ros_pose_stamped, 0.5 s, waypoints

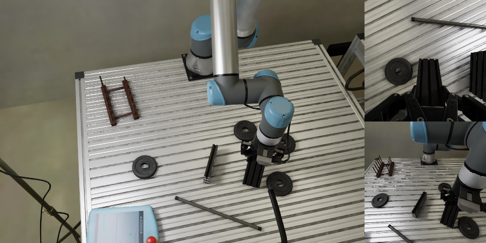R 551 49 85, 0 -1 -100, -47 -88 1, 61. Camera 997 -316 1126, -53 12 -84, 22 98 0
pose: {position: {x: 0.5513, y: 0.0490, z: 0.0850}, orientation: {x: 0.970, y: -0.243, z: 0.002, w: 0.005}}
gripper: {position: 0.0612}

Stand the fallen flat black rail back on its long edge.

pose: {position: {x: 0.5514, y: 0.0486, z: 0.1027}, orientation: {x: 0.939, y: -0.237, z: -0.240, w: -0.061}}
gripper: {position: 0.0499}
